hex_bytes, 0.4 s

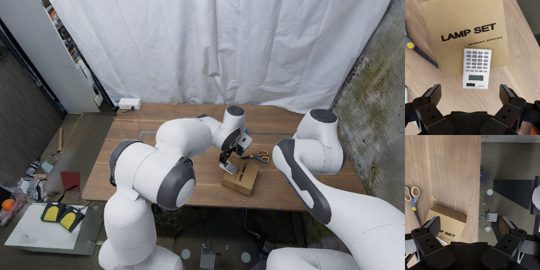R 327 762 415, 1 100 2, -5 2 -100, 85. L 118 917 586, 1 100 1, -61 1 -80, 85. Camera 1081, -1 78 62, 100 2 0

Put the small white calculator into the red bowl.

8008008008008008000008067F382480480080C001
